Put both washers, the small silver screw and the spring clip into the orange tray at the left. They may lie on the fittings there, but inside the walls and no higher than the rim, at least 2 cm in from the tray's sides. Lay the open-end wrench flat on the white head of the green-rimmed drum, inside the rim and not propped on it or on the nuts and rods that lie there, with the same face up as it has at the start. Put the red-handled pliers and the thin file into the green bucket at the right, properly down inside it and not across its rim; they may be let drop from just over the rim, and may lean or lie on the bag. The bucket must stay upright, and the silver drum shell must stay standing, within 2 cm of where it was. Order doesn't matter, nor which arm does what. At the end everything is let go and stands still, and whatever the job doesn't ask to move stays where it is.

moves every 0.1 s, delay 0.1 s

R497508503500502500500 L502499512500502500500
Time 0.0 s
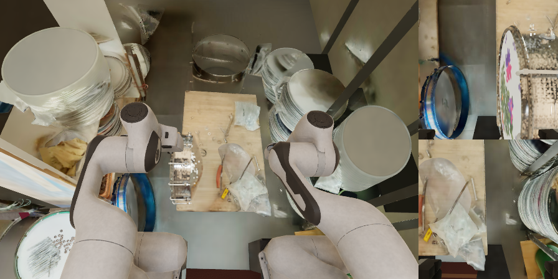C564 R577715333500600497600500498079e577627222 L455703337501600506600499498078e453629219

R493517506499505501500 L504498524499503500500
R487532511499509501500 L508502545498506499500
R484540514499511502500 L510506557497509499500
R481545516499512502500 L512516561496509499500
R481546516499513502500 L513521559495510500500
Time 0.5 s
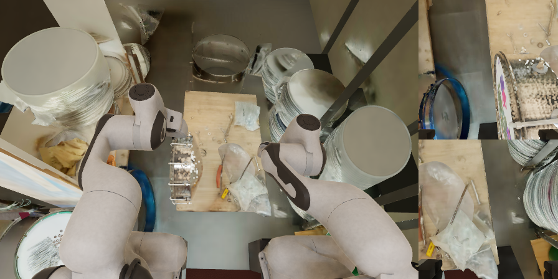C564 R571731338496600495598503481078e577623236 L460706359502600502599499486078e453623242

R479546517500513501460 L514529555495510500460
R479546517501513501460 L514534553495510500460
R478546517501513501460 L513540549495510501463
R478546516502512500480 L514541548495510501484
R478543515503511499500 L514542546495510502505
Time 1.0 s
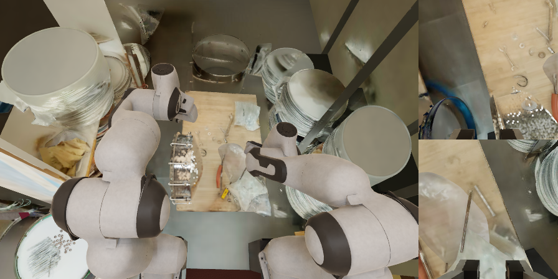C564 R560755346494600497591504458017e574622265 L468726385500600493594498467023e456625280

R478541514504511498505 L513544546496510502500
R482532511505508497500 L513546545497510502500
R484526509505506496500 L513546544497511502500
R488516504505504494500 L513546544497511502500
R490512503506502494500 L513546543498510502500
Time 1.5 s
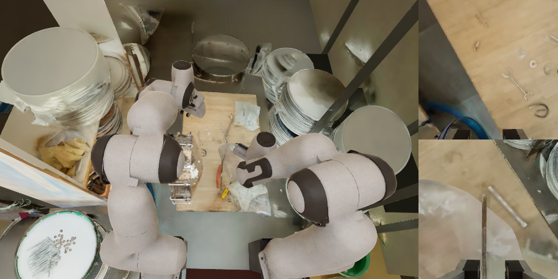C564 R551771350500600506584503446019e570628286 L475750408495599487586498449024e461642309

R493507501506501494500 L512544539498510502500
R497505500505499495500 L511542535499509502500
R499502500504499496500 L508534528499507502500
R500502501503499497500 L505529521499505502500
R501504500502499497500 L501520511499503501500
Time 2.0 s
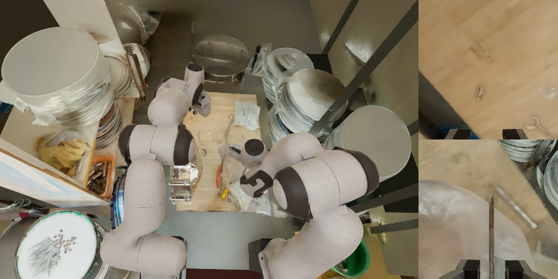C564 R548773350508599514585501447019e564630288 L480771423490599486578499437024e464662326

R501505501 L500514506
R500504501 L499506502
R500502501
hold
hold
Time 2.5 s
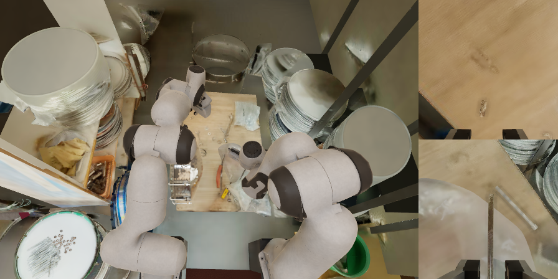C564 R548775350509598515585500448019e561632291 L480775425489598486577499436024e465668329

hold
R501512504 L496512499500510500500
R502525506 L492524498500519500500
R502529507 L494529498501511500500
R501524505 L496523498
R501512503 L499512499
R501509502 L500508499
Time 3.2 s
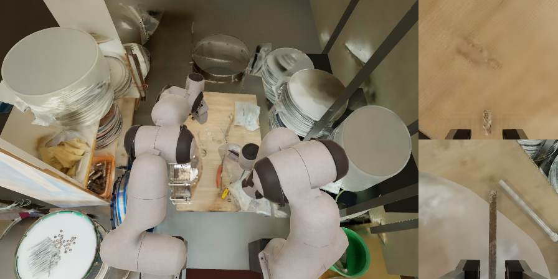C564 R549786352509598515585500448019e555639299 L478786424487598488565500424024e464671330

R501507501 L500507500
R500505502 L499505500
R500504501 L499504501
R500503501 L500504501
R500503500500501500495 L501504501500500500495
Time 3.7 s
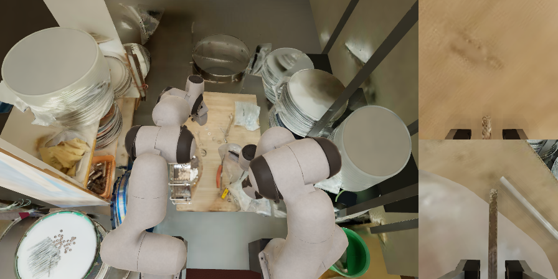C564 R550788353509598515585500448019e554641301 L477788423487598488565500424024e464673331

R500502500500501500495 L501503501500500500495
R500501500500500500492 L501503500500500500491
R500501500500500500495 L501500498500500500493
R500501500500500500495 L501500499500500500495
R501501500500500500495 L500500499500500500495
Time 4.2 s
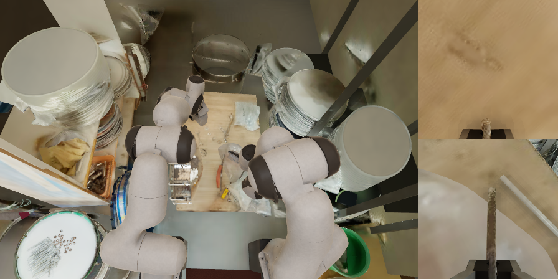C564 R549788353509598515585500447006e553641301 L478788423487598488565500424007e464673331

R501501500500500500495 L500500499500500500495
R500501500500500500495 L500500499500500500495
R500501500500500500506 L500500499500500500495
R498497501 L499494499500499500495
R496494502 L499488500500498499506
R491492505 L492481498501494498500
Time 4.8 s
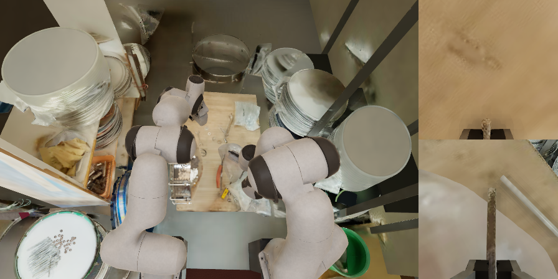C564 R548787353509598515585500447006e554640300 L477785423488599488567500426005e463670330

R488492507 L486480494502491497500
R494483503 L477485490503487495500
R502474498499501500500 L474489488504485494500
R515456487496504500500 L472494487504484494500
R522448481494505500500 L473495487504484495500
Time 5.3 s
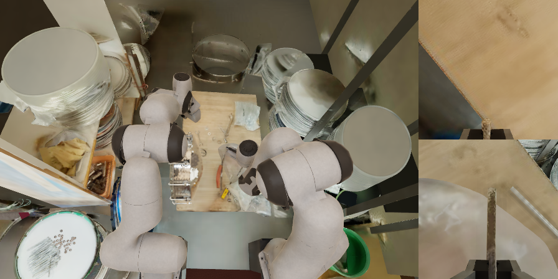C564 R548777353510599513583499445006e561633290 L465779419497600492582498443005e457661326

R530445476493506500500 L475497487505484496500
R532449473493508501500 L473498487505484496500
R534455470492509501500 L472499485506484496500
R536455469492509502500 L471499485506484496500
R538456467493509502500 L472499484506484497500
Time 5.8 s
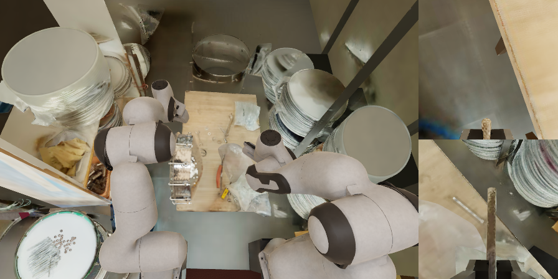C564 R567749338509600496573491432006e581623253 L448778412506600503596495473005e449653320

R538457466494509502500 L473500484505484498500
R538460464495509502500 L473499483505483498500
R538461464496509503500 L473499482505483498500
R538462462497509503500 L472498481506484499500
R537462460498509503500 L473498481506484500500
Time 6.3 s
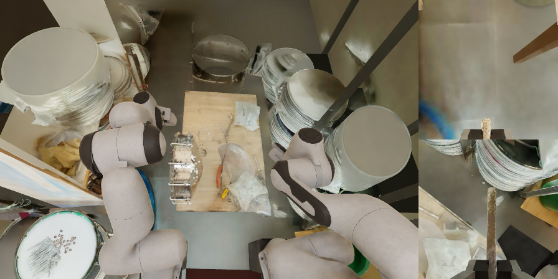C564 R585730321502599488561489422006e588630219 L434778404506599513600493501005e444648316

R535464458500509503500 L474499479505484500500
R534466456502510503500 L475499478505484500500
R533470452504511503500 L475498478505483501500
R532472450505511503500 L476498478505483502500
R532478447506511504500 L478499478504484502500
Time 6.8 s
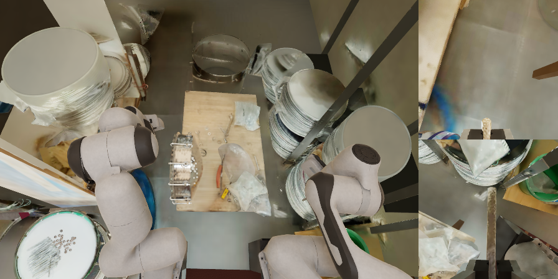C564 R602713298493600493545496411006e576656188 L420777393499597523595493531005e441644312

R531482446507512504500 L477499477504484502500
R530492444509513505500 L478499477505483503500
R529500443509514506500 L479499477505483503500
R529517447508515508500 L481500477504483503500
R528527451507515509500 L480500477504483504500
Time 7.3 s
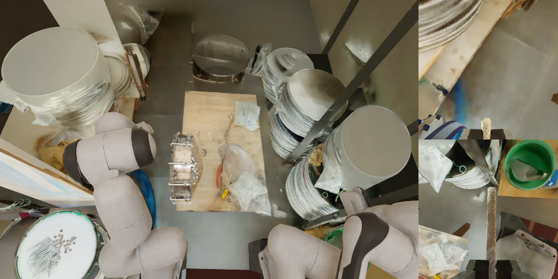C564 R617710269482598511519514403006e550680180 L408777381487595528581494559005e441643310

R527538460506515510500e457487525 L480500477504483505500
R526543466504516511500e472469524 L483501477504483505500
R528549473502516511500 L482502478503483505500
R528549480502516511500 L481502479503483505500
R530550487502518512500 L481503479503483505500
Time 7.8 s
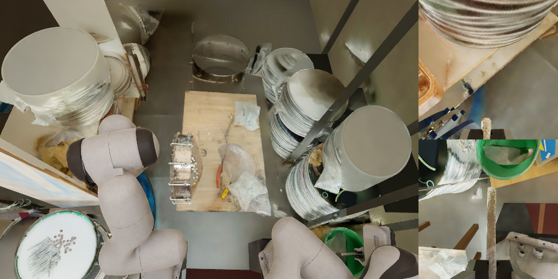C564 R629733252468591527485523404006e541673187 L397778369470591527559495581005e443644311

R532550490501519513500 L481503478502483505500
R534549495501519512500 L480504478502483505500
R535548499501519512500 L481504479502483506500
R536548503501520512500 L479506478501484506500
R537547505501521512500 L479507478500484506500
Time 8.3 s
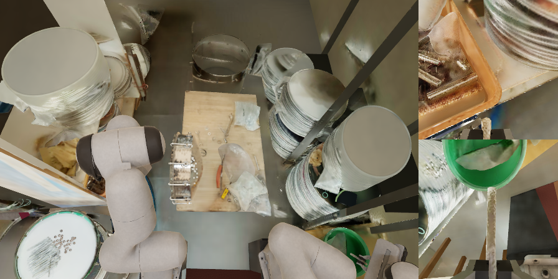C564 R648761250461581544442515420006e572665182 L385780355453586517528496596005e446649317

R538546509502521512500e564517491 L478507482501483506500
R537546510503520512500e559526492 L476508481501484506500
R537548512504519511500 L476511483500486506500
R536551513505519511500 L475512484500487505500e512524517
R531553512505517509500 L478513490500490504500e511524516
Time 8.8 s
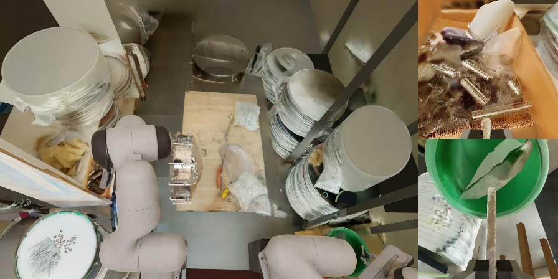C564 R666786255465569563415504448006e598679178 L372785345442581504502497600005e449659324

R528552510504514507500 L482513493500493503500
R519543508503509505500 L483512496500495501500
R513538506502505503500 L484510498500497501500
R506527503 L489508500
R503520502 L493507500
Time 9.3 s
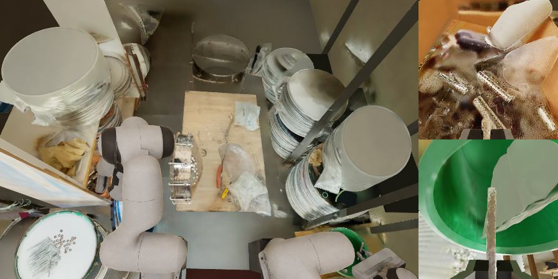C564 R674806258469565570409499460006e609696177 L365790343440580499496498600005e449666328

R501509502 L496504501
R501502501 L498501502
hold
hold
hold
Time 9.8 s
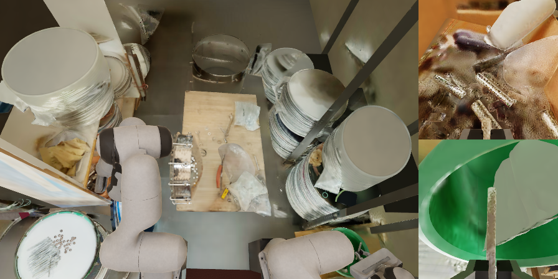C564 R674808258469565570409500459006e610699178 L364791343440580500496497600005e447667329

hold
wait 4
R500500501501501500525 L500500500500500500525
R500500500501501500525 L500500500500500500525
R498487499500500499517 L505496500500500500515
R497474499499498499500 L510492501
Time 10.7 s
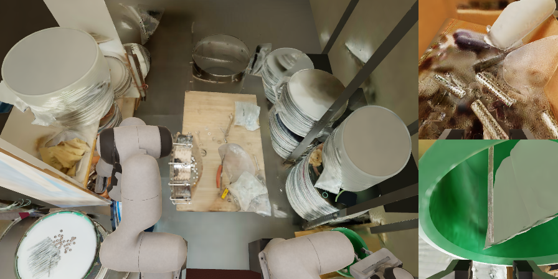C564 R674805258469564570409501459031e607693177 L365790344439580500496497600030e449664327

R488453495497493497500 L520485504501502497500
R481444491495490494500 L526482507501504495500
R472441488494487491500 L530481511502507493500e509468481
R468444487494484489500 L533484516502509491500
R466448488495482488500 L535487519502510490500
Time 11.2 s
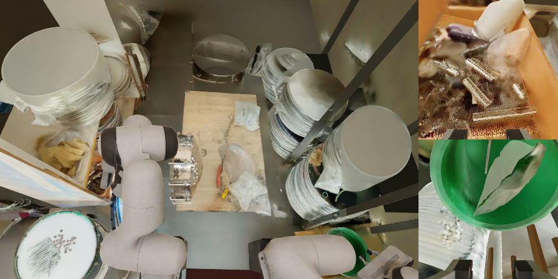C564 R664780254465574557420508441031e595675179 L379783349447585507505495600028e452655322

R466450488495481488500e451450516 L533488520502511489500
R465452491496480487500e446456519 L532491522502512488500e484475478
R465453492497480487500 L530493521502512488500
R465453495499480488500 L528493523502512488500
R465454495499479488500 L529495523501511487500
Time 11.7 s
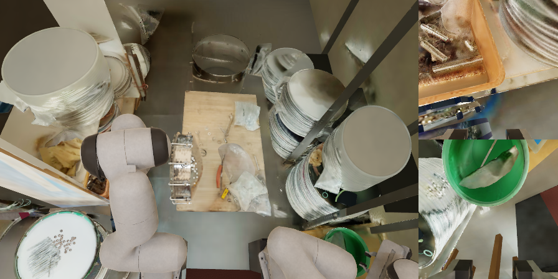C564 R645753249466587536456519412031e564659187 L398779362472594520526488596028e448643311

R467454500499478488500 L529496523500511487500
R467453504499478489500 L529495524499512488500
R468453509498479490500 L529495525499512488500
R469452513498480490500 L530496524498511488500e490495492
R469453521496480491500 L528496524498511489500e490497495
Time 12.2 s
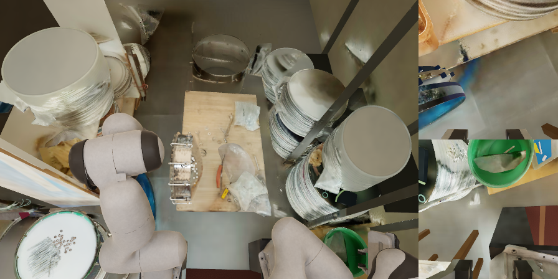C564 R630731252473594522494521402031e540667190 L413777374496598521541483590028e446639307

R470454525494480492500 L528496523497511489500
R471458532492481492500 L532495524496511490500
R472461537492482492500 L533495525495511491500
R469469543491484492500e529489488 L531497522494511492500
R467474546490484492500e534474493 L531497523493510493500
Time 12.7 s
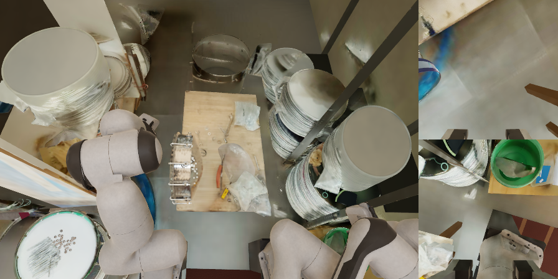C564 R615711269485599500530505405031e542674186 L431775385517598511555481581028e446640308

R464487549490485491500 L532496522493510494500
R463495552491486491500 L534495521493511495500
R460509552492487492500 L535496519493511496500
R460516551493488493500 L535496518493511498500
R461523548495489494500 L537496516493511499500
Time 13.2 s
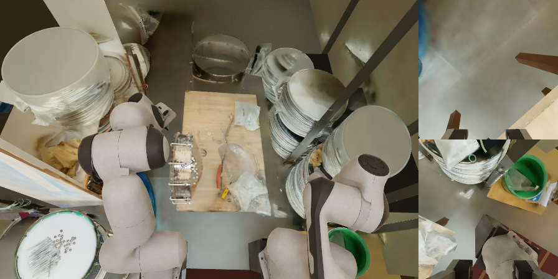C564 R594712296506598481554481418031e562652193 L452773396526596493571486569028e451645313

R461525545496489495500 L537496515493511500500
R461529542497490497500 L538496513494511500500
R460531542498490498500 L538497512495511501500
R461533541499490499500 L539497509495511501500
R460533540499490500500 L539497508495510502500
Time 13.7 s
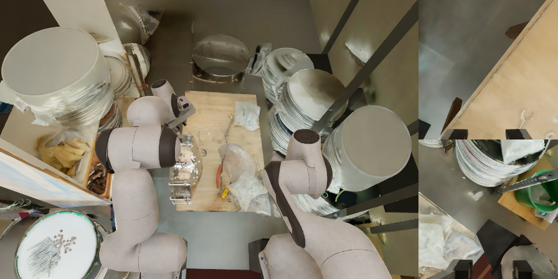C564 R575729318516596478568474432031e571629221 L474771401523595478584493554028e458650318

R459534539500489502500 L539498508496510502500
R459534539500489503500 L538499507497511503500
R458535537500488505500 L535500505497510502500
R457535537500488506500 L532501504498508502500
R457534537500487509500 L525502502498507502500
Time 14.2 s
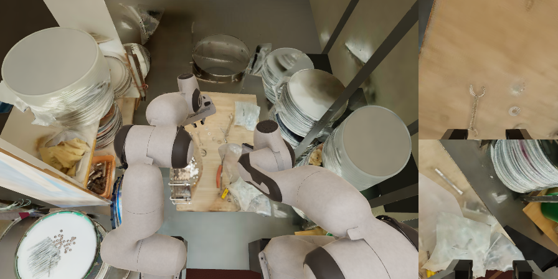C564 R555745335514597481582478447031e572622254 L493771403516594470592497540028e465655321

R456533537500487510500 L522504501499506502500
R456533536499487512500 L517505500499505502500
R454534535498487513500 L512506500500504501500
R457532531497488513500 L506506499
R460530529497489513500 L502505499
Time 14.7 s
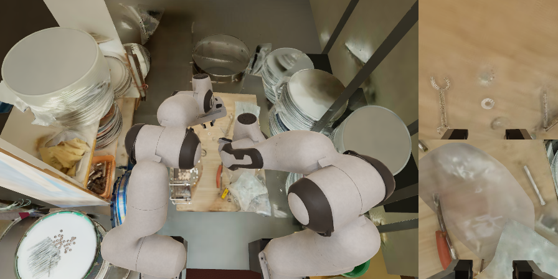C564 R533763353498598481595496470031e570629286 L502775403512594468595499533028e469659323

R468526521497491510500 L499502500
R474524516497493509500
R484518509498496505500 L498499501
R490513505499499504500 L498499500
R497506501
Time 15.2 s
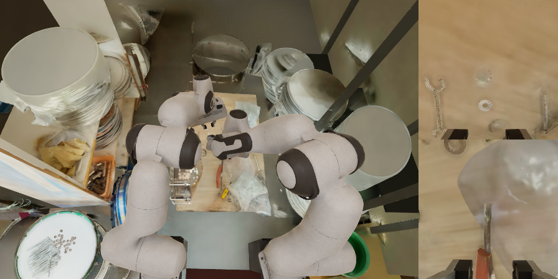C564 R521774360487596476598508480031e569638303 L502775403512594468595499533028e470660323

R498502500
hold
hold
hold
hold
hold
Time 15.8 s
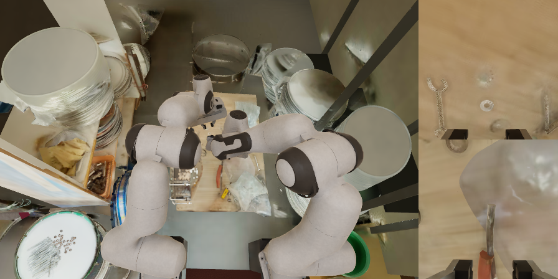C564 R521774360487596476598509480031e569640305 L502775403512594468595499532028e470660323

R498512497500498500500 L501512496
R496524495 L502523492
R495529494 L503528491
R497523496 L503523494
R499512499 L503512497
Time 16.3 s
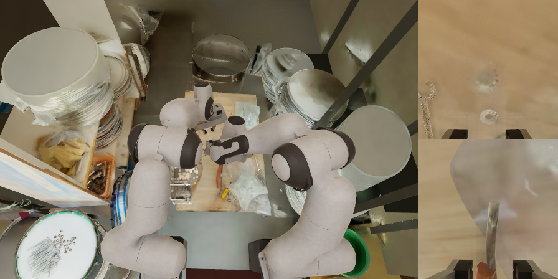C564 R520784357487596475598509482031e568644309 L502785399511594468595500532028e470662325

R499508499 L502509497
R499506500 L501506498
R499505500 L501505499
R500504501 L501505501
R500504500 L501506501
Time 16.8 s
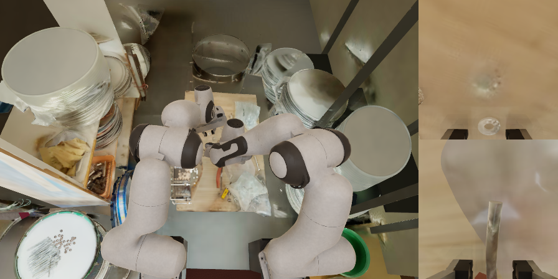C564 R519787357487596475598509482031e567646311 L503788398511594468595500532028e471664325

R500503500500499499495 L501505501499500500495
R500503501500499499495 L501503501499500500495
R500502501500500499495 L501503501500500500495
R500501501500500499495 L501503500500500500495
R500501500500500500495 L501503501500500500495
